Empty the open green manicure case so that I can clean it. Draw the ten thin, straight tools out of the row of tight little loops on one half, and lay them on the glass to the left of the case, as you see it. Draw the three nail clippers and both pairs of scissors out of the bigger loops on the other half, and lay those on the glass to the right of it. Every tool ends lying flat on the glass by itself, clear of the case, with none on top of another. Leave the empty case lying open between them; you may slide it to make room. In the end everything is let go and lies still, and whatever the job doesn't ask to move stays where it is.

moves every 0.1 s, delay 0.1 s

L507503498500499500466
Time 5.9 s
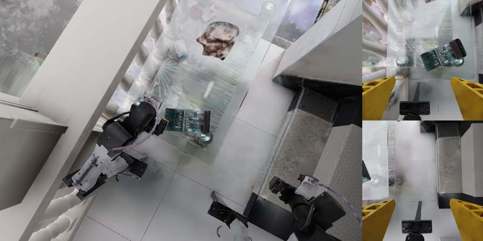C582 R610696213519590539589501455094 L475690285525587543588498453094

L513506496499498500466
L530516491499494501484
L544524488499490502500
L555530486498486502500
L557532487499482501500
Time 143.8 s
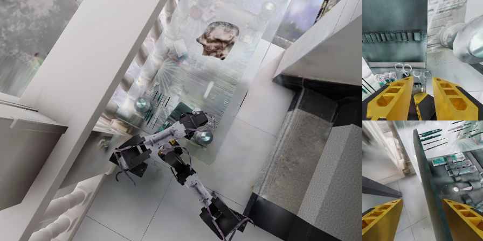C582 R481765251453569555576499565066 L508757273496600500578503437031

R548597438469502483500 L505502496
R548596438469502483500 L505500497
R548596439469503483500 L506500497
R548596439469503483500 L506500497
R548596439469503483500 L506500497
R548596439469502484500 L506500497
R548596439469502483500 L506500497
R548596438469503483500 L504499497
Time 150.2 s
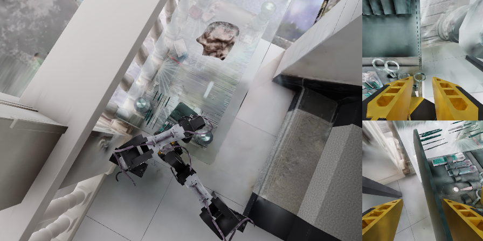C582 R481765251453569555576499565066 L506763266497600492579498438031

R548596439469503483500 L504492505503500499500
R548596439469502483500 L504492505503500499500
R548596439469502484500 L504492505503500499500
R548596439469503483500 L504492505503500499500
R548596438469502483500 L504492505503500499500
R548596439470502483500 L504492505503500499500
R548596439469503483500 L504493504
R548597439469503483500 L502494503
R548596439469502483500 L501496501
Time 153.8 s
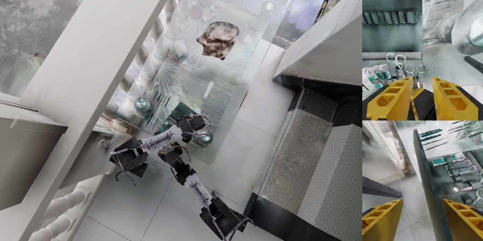C582 R481765251453569555576499565066 L506757267499600496579498438031

R548596439469502483500 L495505498
R548596439469502483500 L495505498
R548596439469502483500 L494505498
R548596439469502483500 L494505498
R548596439470503483500 L495503498
R548596439470503483500 L497502499
R548596439469502483500 L497502499
R548596439469502483500 L497502499
R548596439469502483500 L497502499
R548596439469502484500 L497502499
R548596439469503483500 L497501499
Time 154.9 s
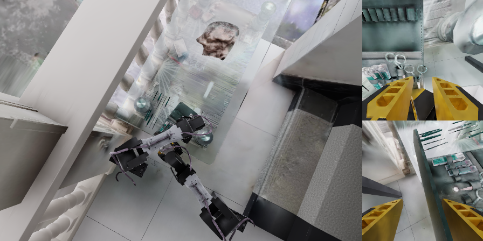C582 R481765251453569555576499565066 L506758267498600496579499438031

R548596438469502483500 L498500499
R548596439469502484500
R548596439469503483500
R548597439469503483500 L502500505502500500500
R548596439469502483500 L504501510504500501500
R548596439469503483500 L509502512503500501500
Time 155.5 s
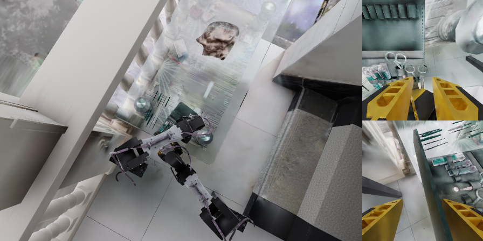C582 R481765251453569555576499565066 L505758267497600496579500438031

R548596439469503484500 L514503512
R548596439470503484500 L516506511
R548596439469502483500 L513508509
R548597438469502483500 L510511507
R548596439469502483500 L509513506
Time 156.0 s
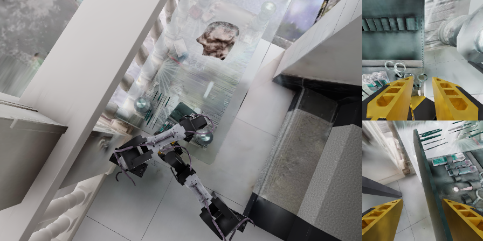C582 R481765251453569555576499565066 L508761270496600498578502438031

R548597438469502483500 L504514503500500501500
R548596439469503483500 L497515500499500504500
R548596439469502483500 L496513499499500504500
R548596439469502483500 L497510499499500503500
R548596439469503483500 L497510499499500503500
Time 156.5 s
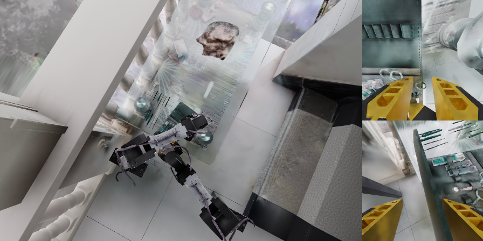C582 R481765251453569555576499565066 L509764270496600499578502438031

R548596439469503483500 L497510499499500503500
R548596439470503484500 L497510499499500503500
R548596439470502484500 L497509500499500503500
R548597439469503483500 L497509500
R548597438469502483500 L497509499
R548596439469502483500 L493507496497500503500
R548597438469502483500 L488506492496500503500
R548596439469503483500 L484504488495500503500
R548596439469503483500 L479502484494500503500
R548596439469502483500 L476500481492500504500
R548596439469503483500 L474499480492500505500
R548596439469503483500 L477500485493500505500
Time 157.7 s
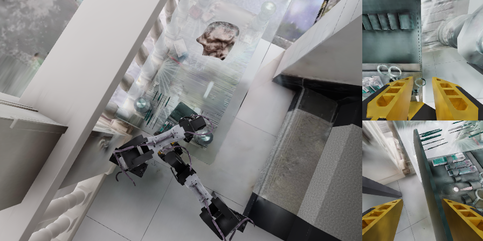C582 R481765251453569555576499565066 L508763269498600498578500438031

R548596439469503483500 L482500491496500505500
R548596439469503483500 L485500495497500504500
R548596439469503483500 L485500495497500504500
R548596439469503483500 L485500495497500504500
R548596439470502483500 L486500495497500504500
R548596439469503483500 L486500495498500504500
R548596439469503483500 L486500495498500504500
R548596439469503483500 L491499502499499503500
R548596439469503483500 L496499508500498502500
R548596439470503483500 L502499514502497501500
R548596439469503483500 L507499519503497500500
R548596439469503483500 L507499518503497499500
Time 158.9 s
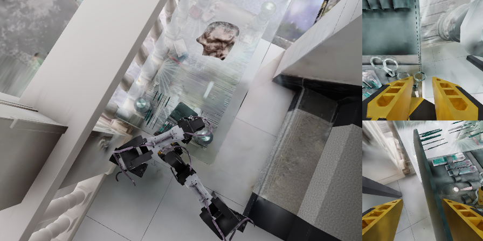C582 R481765251453569555576499565066 L506764266497600494578499438030

R548596439469503483500 L504499517503498499500
R548596439469503483500 L504499516503498499500
R548596439469503483500 L504499516503498499500
R548596439469503483500 L504499516503498499500
R548596439469503483500 L504499516503498499500
R548596439469503483500 L504498516503498499500
R548596439469503483500 L503499516503498499500
R548596439469503483500 L498504509501498501500
R548596439469503484500 L492509503499498503500
R548596439469503483500 L492509503499498503495
R548596439469503483500 L492508503499498503495
R548596439469503483500 L493508503498498503490
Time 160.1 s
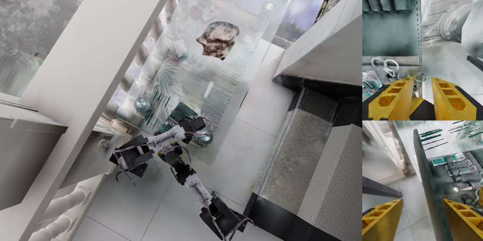C582 R481765251453569555576499565066 L506764266495600493579500439027

R548596439469503483500 L494508502498499502490
R548596439470502484500 L495508501498499502490
R548596439469502484500 L496508500498499501490
R548597438469502483500 L496508500497499501495
R548596438469503483500 L496508500497499501495
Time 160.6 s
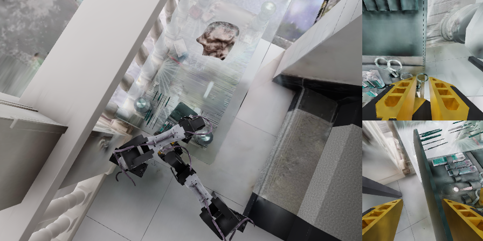C582 R481765251453569555576499565066 L505764267494600494580501439019

R548596439469503483500 L496508500497500501495
R548596439469503483500 L496508500497500501505
R548596439469502483500 L496508500
R548596439469503483500 L496508500
R548596439469503483500 L496508500
R548596439469503483500 L496508500
R548596439469503484500 L496508500
R548596439469503483500 L496508500
R548596438469502483500 L501506502498503500500
R548596439469503483500 L506504505499506499500
R548596439469502483500 L513501508501511497500
R548596439469502483500 L519498511502515496500
R548596439469502483500 L524497520503513495500
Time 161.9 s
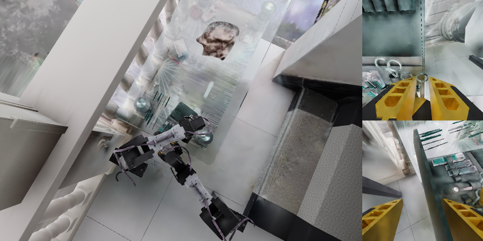C582 R481765251453569555576499565066 L505764267493600494577501437019

R548596439469503483500 L528497529504510494500
R548596439469503484500 L534497537506507493500
R548596439469503484500 L536497542507504492500
R548596439469503483500 L529492538506502492500
R548596438469503483500 L524486534506501493500
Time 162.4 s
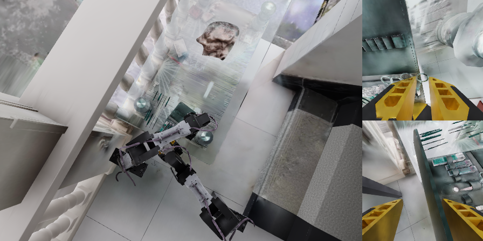C582 R481765251453569555576499565066 L511764272493600494572501430019

R548596439469503483500 L519467528506501493500
R548596439469503483500 L520448528506500492500
R548596439469502484500 L526443518507499491500
R548596439469503484500 L527453501505499493500
R548596438469503483500 L541469485505496494500
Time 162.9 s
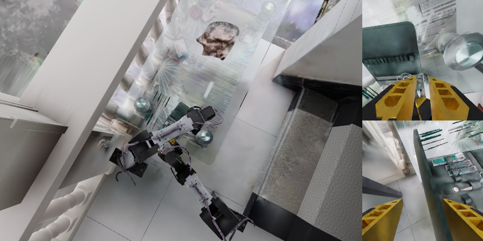C582 R481765251453569555576499565066 L518753279497600498572501431019

R548596439469503483500 L557481470505494494500
R548596439469503483500 L566491460504492494500
R548596439469503483500 L564495459504489495500
R548596439469503483500 L552499471504488495500
R548596439469502483500 L540504481504489495500
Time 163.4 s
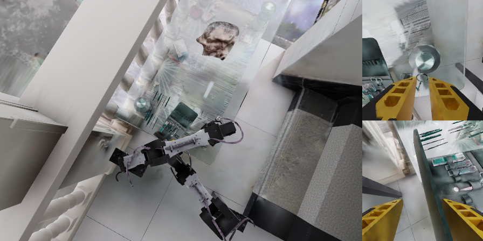C582 R481765251453569555576499565066 L541750265503600504574501433019

R548596439469503483500 L521517493502491497500
R548596439469503483500 L510527500501494498500
R548596439469503483500 L503527503501496499500
R548596439469502483500 L496526501
R548596439469502484500 L497521501
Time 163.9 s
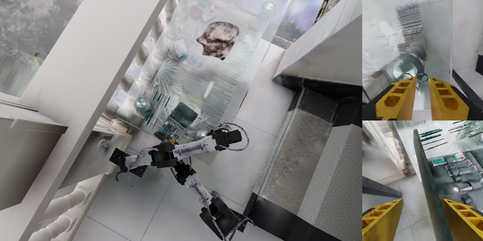C582 R481765251453569555576499565066 L549758261506600507579500439019

R548596439470502484500 L498519501
R548596438469502483500 L496519500500500502500
R548597438469503483500 L494520499499500503500
R548597438469503483500 L494515499499500504500
R548596439469503483500 L494514499499500504500
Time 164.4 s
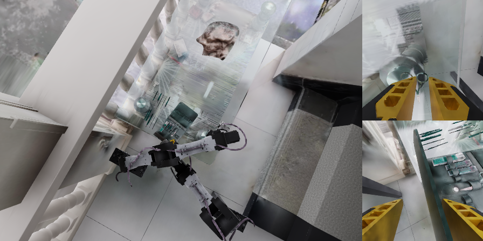C582 R481765251453569555576499565066 L549765261506600507579500439019

R548596439469502483500 L494513500499500503500
R548596439469502484500 L494513500499500503500
R548596439469503483500 L494514499499500504500
R548597438469502483500 L494514499499500504500
R548596439469503483500 L494513499499500504500
R548596439469503483500 L494513500499500504500
R548596439469502483500 L494513500499500504514
R548596439469503483500 L494513499499500504507
R548596439469503483500 L494513500499500504500
R548596439469503483500 L493513501499499504500
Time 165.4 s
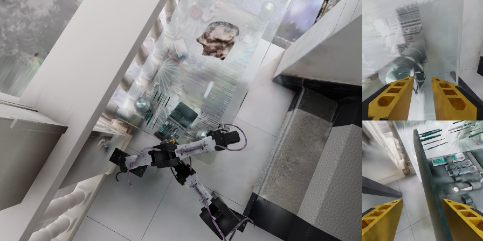C582 R481765251453569555576499565066 L549765261506600508579500439028

R548596439470502483500 L493513500499499504500
R548596439470503484500 L493513501499499504500
R548596439469503483500 L493513501499499504500
R548597438469502483500 L494505501499500504500
R548596439469502483500 L494496502499500503500
R548596439469502483500 L497474505
R548596439469503483500 L500453507
R548596439469503483500 L503445513500500496521
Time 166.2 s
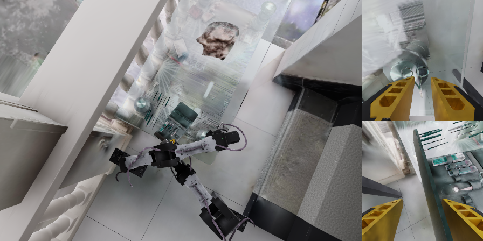C582 R481765251453569555576499565066 L546762260500600506579504439026

R548596439470502483500 L500449516501501493521
R548596439469502483500 L474466522499503496509
R548596439469503483500 L456469528499505496500
R548596439469502483500 L440469533498507496500
R548596439469502483500 L433471534497509497500
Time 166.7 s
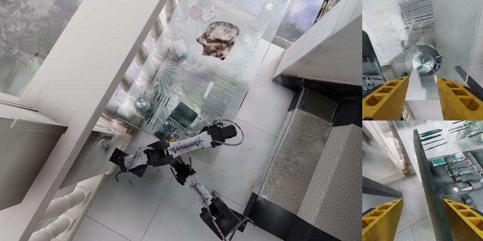C582 R481765251453569555576499565066 L536754266498600505579504439047

R548596439469502483500 L430477532496510498500
R548596439469502483500 L430482531496511498500
R548596439470503483500 L440486526496511497500
R548596439469503483500 L449488523497511496500
R548596439469503483500 L469501514498510496500
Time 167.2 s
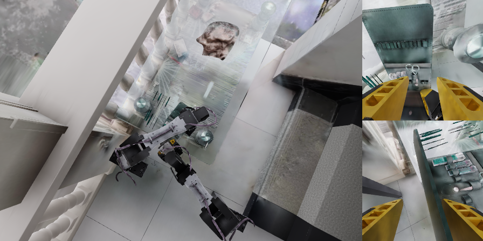C582 R481765251453569555576499565066 L507751279495600500575504434047

R548596439470502483500 L482513508499509496500
R548596439470503484500 L493518502499507496500
R548596439469503483500 L497516499499505497500
R548597438469502483500 L500509500499503496500
R548596439469502483500 L500507500499502497500
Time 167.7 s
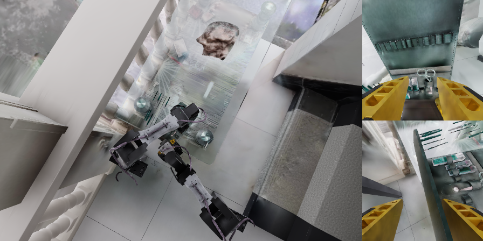C582 R481765251453569555576499565066 L500758282496600500571503429047

R548596439469503483500 L500503500498501498500
R548596439470502483500 L500499500498501498500
R548596439469503483500 L501498500498501498500
R548597438469503483500 L501498500498501498500
R548596439469502483500 L501498500
R548596439469502483500 L501498500
R548596439470503483500 L501498500
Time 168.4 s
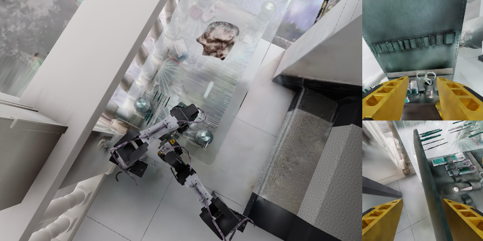C582 R481765251453569555576499565066 L500761282497600500570502429047

R548596439469503483500 L500498501
R548596439469503483500 L500498501
R548596439469503483500 L500498501
R548596439470502483500 L500498501
R548596439469502483500 L500498501
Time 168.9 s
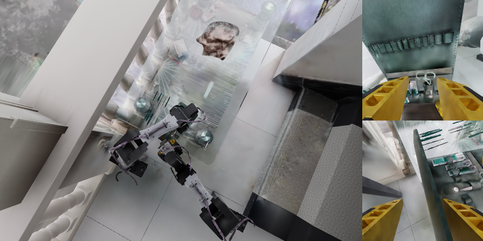C582 R481765251453569555576499565066 L500761282498600499570500428047

R548596439469503483500 L500498501
R548596439470503484500 L500498501
R548596439470503483500 L500498501
R548597438469502483500 L500498501
R548597439469503483500 L500498501
R548596439469503483500
R548596439469502483500 L501498501
R548596439469502483500 L501498501
R548596439469502483500 L501498501
R548596439469503483500 L501498500
R548596439470503483500 L501498501
R548596439470502484500 L501498501
R548597439469502483500 L501498501
R548597438469502483500 L503504498499500498500
R548596439469503483500 L506510496497500497500
R548596439469503483500 L502516493496500499500
R548596439469502483500 L494521490494500503500
R548596439469502483500 L493517492495500504500
R548596439469502483500 L496511495497500502500
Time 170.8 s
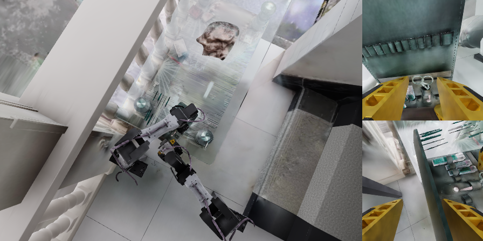C582 R481765251453569555576499565066 L501763281500600496570497428047

R548596439469502483500 L496509496
R548596439469503483500 L496509496
R548596439469503483500 L496509496
R548596439469503483500 L496509496
R548596439469503483500 L496509496
R548596439469502483500 L496509496
R548596439469502483500 L494510498498499503500
R548596439469503483500 L491510501498498503500
R548596439470503484500 L491510501498498503495
R548596439469503483500 L491510501498499504495
R548597438469503483500 L492510499498499504490
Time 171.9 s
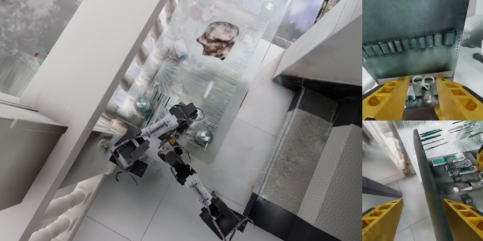C582 R481765251453569555576499565066 L501764281501600494570496429044

R548596439469502483500 L493510498498500504490
R548596439469503483500 L494510498498500503490
R548596439469503483500 L495510497498500503490
R548596439469503483500 L495510497498500503495
R548596439470503483500 L495510497498500504495
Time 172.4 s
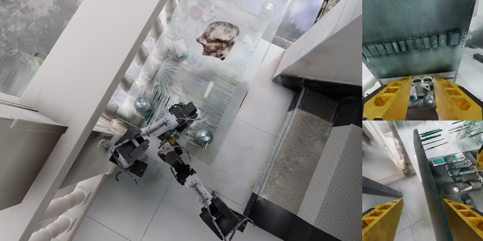C582 R481765251453569555576499565066 L500764281500600495571496430035

R548596439469502483500 L495510497498500503495
R548596439469503483500 L495510497498500503505
R548596439469502483500 L495510497498500503500
R548596439469503483500 L495509497498500503500
R548596439469503483500 L495510497498500503500
R548596439469503483500 L495510497498500503500
R548596439469502483500 L495510497498500503500
R548596439469502483500 L495510497498500503500
R548596439469503483500 L497506504501500503500
R548596439469503483500 L500503510503500502500
R548596439470503484500 L504498520505500501500
R548596439469503483500 L508494529506500500500
R548597438469503483500 L515493537507500500500
R548597439469502483500 L521491545509500499500
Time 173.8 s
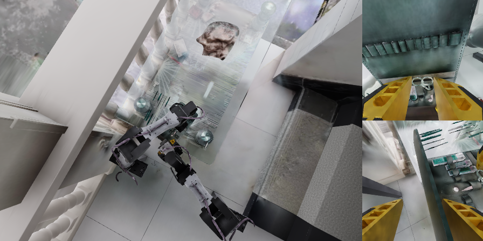C582 R481765251453569555576499565066 L500764281498600491571495430035

R548596439469502483500 L525487550511500497500
R548596438469502483500 L528483555513500494500
R548597439469502483500 L528466555515500492500
R548596439469503483500 L528449554518500490500
R548596438469502483500 L538442550521500487500
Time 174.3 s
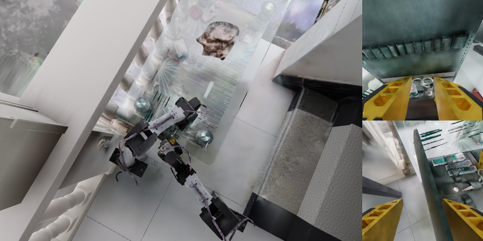C582 R481765251453569555576499565066 L502762285491598484571495430035

R548596438469502484500 L534445524516500491500
R548596439469503484500 L544466495510500494500
R548597438469502483500 L563479481510499494500
R548596438469502483500 L576489474509498494500
R548596438469502484500 L575498471508496495500
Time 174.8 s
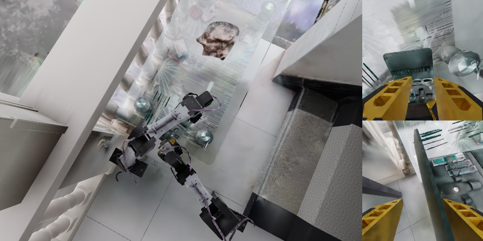C582 R481765251453569555576499565066 L518747293505600502570498429035

R548596438469502484500 L559505479507494496500
R548597438469503483500 L545508486506494497500
R548596438469502483500 L525520494505494498500
R548596438469502484500 L513530499504495499500
R548596438469502484500 L504532499503496501500
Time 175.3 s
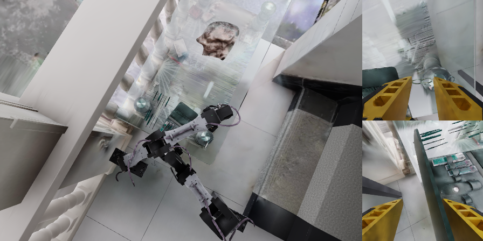C582 R481765251453569555576499565066 L543753284511599507571497429035

R548596438469502483500 L498530497502497503500
R548596438469502483500 L499526497502498503500
R548596438469502484500 L497527496502499503500
R548596438469502484500 L495527494501499505500
R548596438469502483500 L493527493500499506500
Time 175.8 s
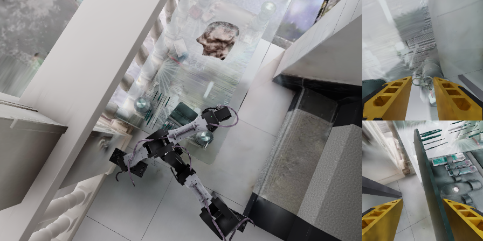C582 R481765251453569555576499565066 L544762285513599509572497431035

R548597438469502483500 L495520494501499505500
R548596438469502484500 L497516494501499504505
R548596438469503484500 L495516494501499505500
R548596438469503483500 L495516493500500505505
R548596438469502483500 L495515493500500505505
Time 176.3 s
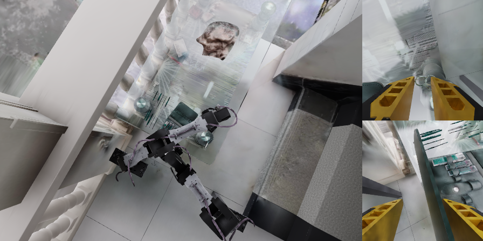C582 R481765251453569555576499565066 L543764285512599509572498431026

R548596438469502484500 L496514493500500505500
R548596438469502484500 L496514493500500504505
R548596438469502483500 L496514493500500504500
R548596438469502483500 L496514493500500504505
R548596438469502484500 L496515492500500505500
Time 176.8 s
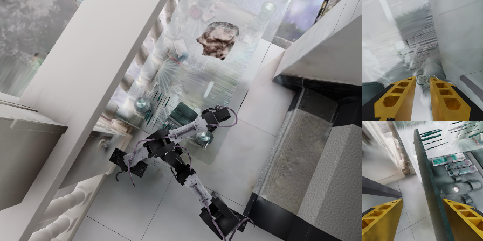C582 R481765251453569555576499565066 L543764285512599509572498431021

R545589442471502485500 L496507500500499502514
R542582446473502486500 L497500507500498500505
R533562457478502489500 L497492506
R525546467483502491500 L498483503
R517527478488502494500 L500461504
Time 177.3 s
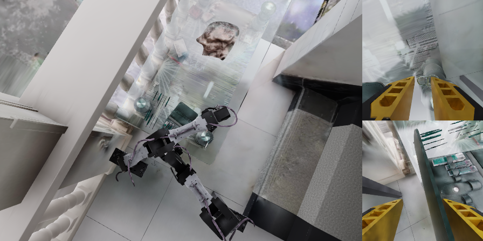C582 R481765251453569555576499565066 L542764286511599509573498431026

R509508489494501497500 L505440505502499497500
R508501490496501498500 L500442506502499495495
R506492493498501500500 L489454505502499496495
R514478483 L460470502500498500500
R521465475 L440474500499497500500
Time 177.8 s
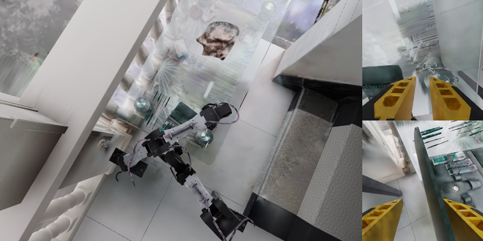C582 R482765251454571554576499565066 L540752286509599507574498432021

R525456474500501502486 L428476500499497500500
R524452479502500504486 L425478501499497500500
R529466496504495505493 L424483499499498501500
R536482511505491506500 L424486498499498501500
R544493525506486506500 L430488498499499501500
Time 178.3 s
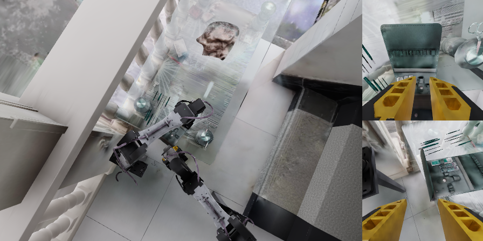C582 R489750244450570552573501568053 L504748285500600501579500438021

R546494528507481507500 L436489499499500501500
R528498521507481507500 L456501500
R511507513505482505500 L472512499501502499500
R491521508501487502500 L488519498
R481524511501492502500 L494520497
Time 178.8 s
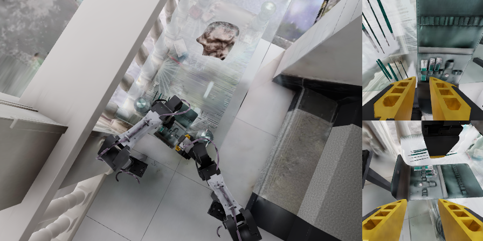C582 R501750257437562548561502579053 L483751285498600498581500441021

R482518514502496502500 L499513499
R485516511 L499509499
R491513506 L500504500
R496511503
R499506502
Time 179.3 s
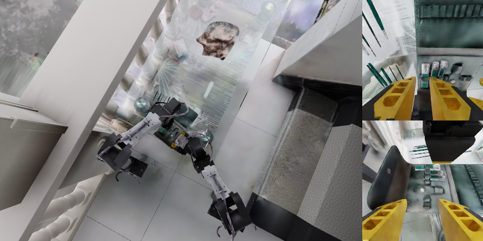C582 R495759261434561544557502582053 L482756284499600498580500440021

R500502500
hold
hold
hold
hold
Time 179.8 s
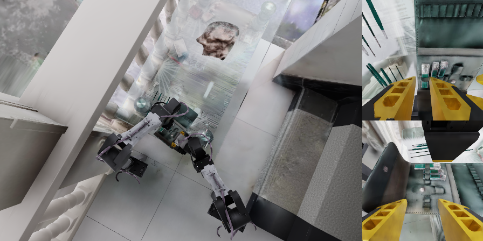C582 R495760261434561544557502582053 L482757284499600498580500440021

hold
hold
hold
R501501498
R501506499 L502503499499500499500
R501511499 L505507497498500498500
